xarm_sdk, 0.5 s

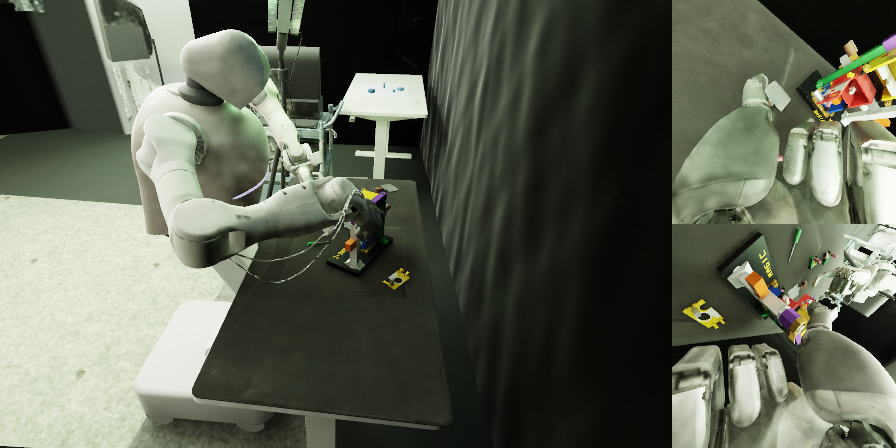R 464 -120 200, -22 54 -82, -95 6 29, 94, tips -67 -41 197, -70 -152 196, -28 -79 96, -7 -84 89, 10 -90 78. L 372 208 113, 95 -11 -28, -16 -97 -16, 92, tips -56 43 197, -57 151 197, -25 77 97, -6 79 93, 13 85 83. Camera 473 -1095 816, -6 84 -53, 100 7 0
right.set_servo_cartesian([464.1, -119.6, 199.7, 160.2, 29.8, -103.9])
right.set_gripper_position(838)
right.move_thumb(-67.2, -41.0, 197.2)
right.move_index(-70.2, -152.4, 195.8)
right.move_middle(-27.6, -79.5, 96.2)
right.move_ring(-7.1, -83.6, 88.9)
right.move_little(10.0, -90.1, 78.5)
left.set_servo_cartesian([372.5, 207.7, 112.8, -149.7, -71.3, -38.2])
left.set_gripper_position(791)
left.move_thumb(-56.4, 43.0, 197.0)
left.move_index(-57.5, 151.1, 197.0)
left.move_middle(-25.5, 77.0, 97.0)
left.move_ring(-6.1, 78.6, 92.7)
left.move_little(13.0, 84.7, 83.5)

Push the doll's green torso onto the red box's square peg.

right.set_servo_cartesian([464.2, -119.6, 199.6, 160.2, 29.9, -103.9])
right.set_gripper_position(850)
right.move_thumb(-67.0, -41.9, 197.4)
right.move_index(-69.8, -151.8, 196.0)
right.move_ring(-7.1, -83.7, 88.9)
left.set_servo_cartesian([317.1, 184.7, 70.4, -171.4, -54.3, -36.1])
left.set_gripper_position(812)
left.move_thumb(-56.3, 43.3, 197.0)
left.move_index(-57.1, 150.3, 197.2)
left.move_ring(-6.1, 78.6, 92.8)
left.move_little(12.9, 84.9, 83.3)
